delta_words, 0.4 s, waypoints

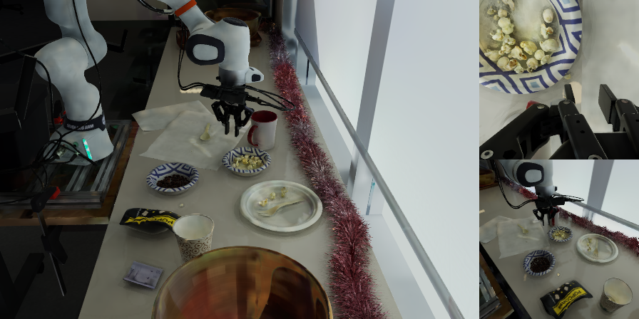R -26 651 1210, -4 100 -1, -93 -3 38, 30. Camera 738, 0 53 85, 100 0 0

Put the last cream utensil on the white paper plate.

R left 94 down 16 away 152 tipaway 1 ccw 21 tipright 2 open 1
